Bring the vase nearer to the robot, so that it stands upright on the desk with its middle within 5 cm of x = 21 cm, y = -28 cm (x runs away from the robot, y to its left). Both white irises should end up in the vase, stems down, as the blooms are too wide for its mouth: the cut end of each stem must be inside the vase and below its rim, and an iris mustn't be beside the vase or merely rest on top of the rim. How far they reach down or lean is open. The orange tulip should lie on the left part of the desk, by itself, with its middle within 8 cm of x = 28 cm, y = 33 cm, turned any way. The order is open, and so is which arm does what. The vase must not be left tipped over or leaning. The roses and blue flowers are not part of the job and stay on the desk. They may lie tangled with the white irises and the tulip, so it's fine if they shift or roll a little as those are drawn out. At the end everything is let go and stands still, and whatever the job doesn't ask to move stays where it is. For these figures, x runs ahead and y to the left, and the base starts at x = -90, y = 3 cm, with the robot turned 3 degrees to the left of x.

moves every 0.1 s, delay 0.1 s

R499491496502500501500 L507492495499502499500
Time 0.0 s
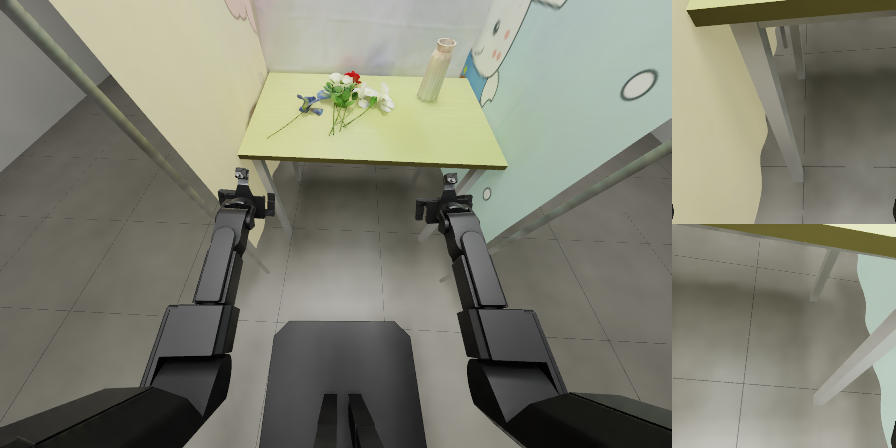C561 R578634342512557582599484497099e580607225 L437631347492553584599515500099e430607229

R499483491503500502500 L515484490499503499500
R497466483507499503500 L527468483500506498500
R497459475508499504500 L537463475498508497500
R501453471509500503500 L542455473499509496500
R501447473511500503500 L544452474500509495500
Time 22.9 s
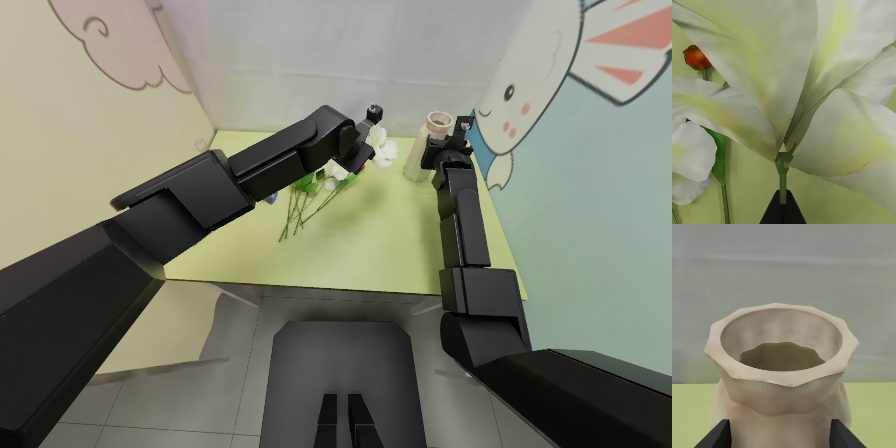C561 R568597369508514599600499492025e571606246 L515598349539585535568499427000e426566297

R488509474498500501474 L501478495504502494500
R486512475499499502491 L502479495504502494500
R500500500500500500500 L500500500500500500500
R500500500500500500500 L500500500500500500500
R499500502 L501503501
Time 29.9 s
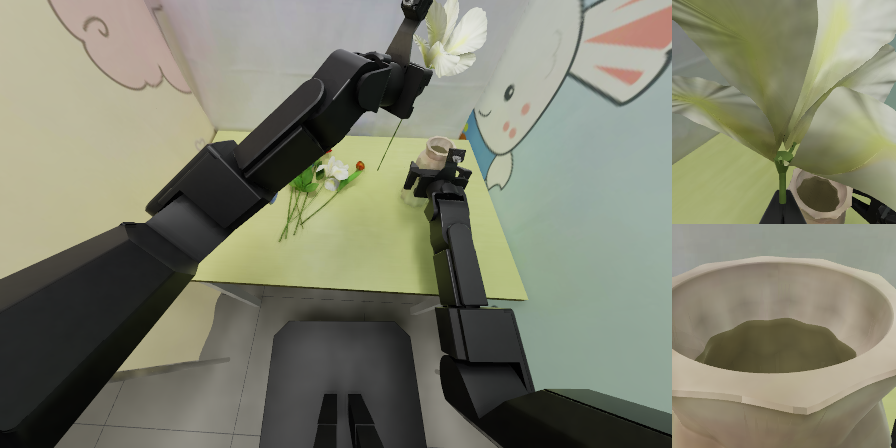C561 R563604355508517598600500491098e569609231 L539552350577532556561492421000e437569298

R499502480 L512477502505500492500
R498500468 L515478504505500492500
R497493464 L515479506506500492500
R499483466503498500500 L517482508505500492500
R502475467504496500500e517495469 L518483511505500493500
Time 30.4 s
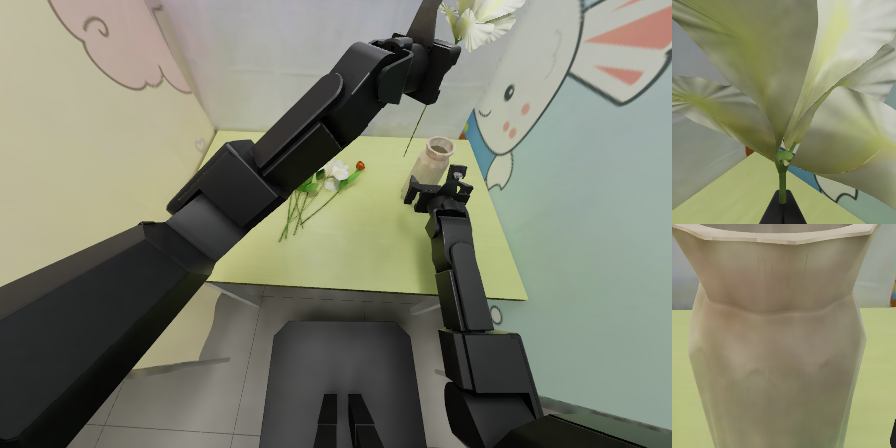C561 R562607344508520598600500492098e569610221 L548543351581515556558491419000e444570299

R505478477503497500500e517495479 L512487510503500496500
R507474479504496498500 L509490511502499497500
R505471477504494500500 L510490511503499496500
R510467471505494499500 L514491512503500496500
R512475480504497499500 L509493509502500498500
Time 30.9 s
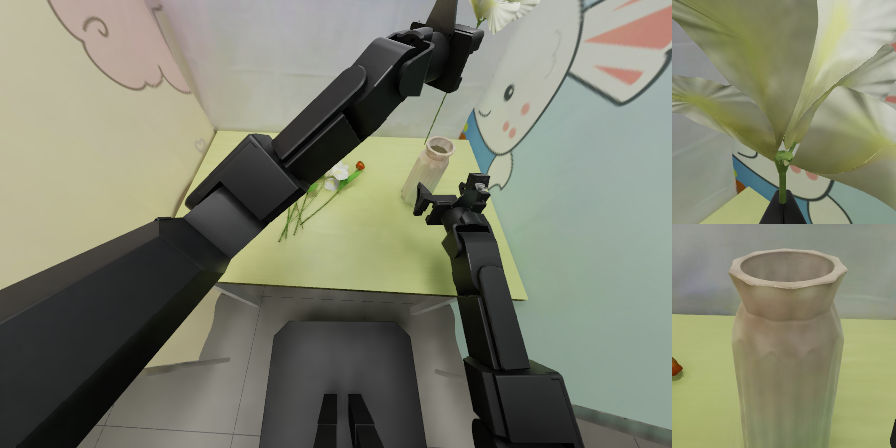C561 R562598331498516599600501502098e577607210 L555538354583505556556490418000e451569300

R511474481504497499500 L508495510502499498500
R509472477504495500500 L510494511503499497500
R513470473504496499500 L513496512e509487508
R511476480503497498500 L509496510502500499500e505486508
R507478484503497499500 L506497507
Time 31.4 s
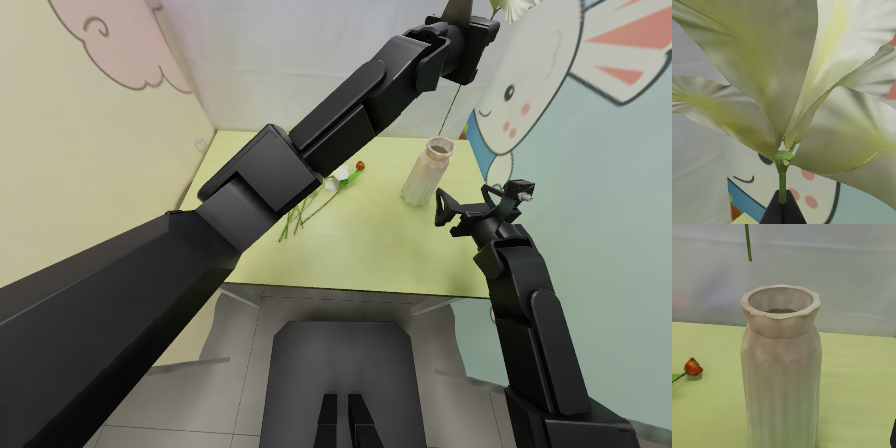C561 R566587320489512599599501511098e587602200 L562536359583498556556491418000e456566302

R506481486503498500500 L504500506
R507483486503498499500 L505499503500500499500
R505485489502498499500 L505496502
R506486491 L504497502e498489506
R503487492502499500500 L502497503e497487507
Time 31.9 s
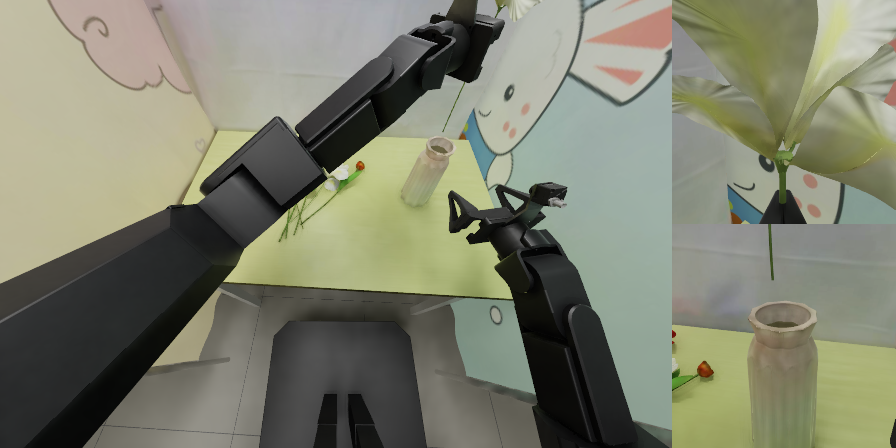C561 R568582315485510598599500515099e592598195 L564536360583497556555488418000e457563303

R503489492 L500497503
R504490492502499499500 L496500507
R504489492 L496501508501498500500
R504491493 L497499506
R503492496 L498499503e495492504
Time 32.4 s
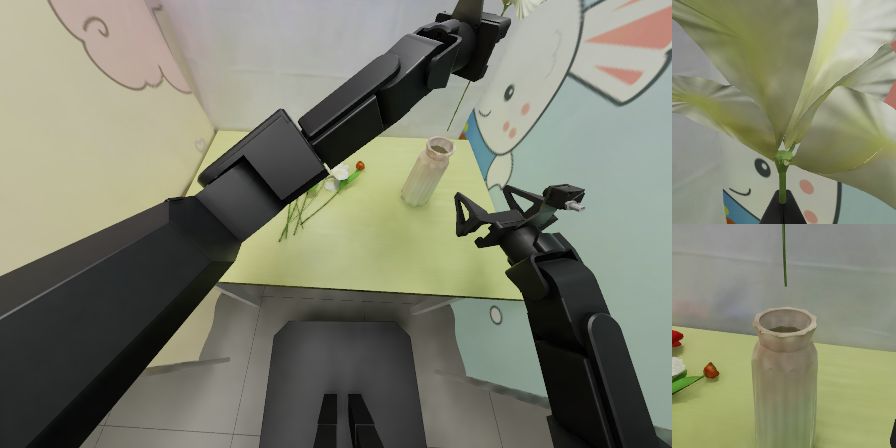C561 R569580312483510598598501517099e594596193 L565536361583497556556490418000e458561305

R501493497 L497499502e495492504
R501494498 L497498502
R502494498 L494498504
R502495498 L496498503
R502495498 L497498502
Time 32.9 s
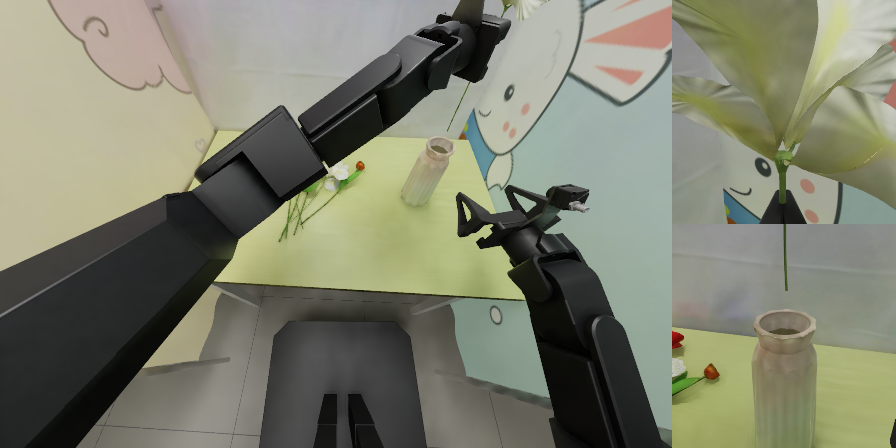C561 R569579312483510598598500517099e594596193 L566536361583497556556491417000e457559305

R501496498 L499498501
R501497499 L500498500
hold
hold
hold
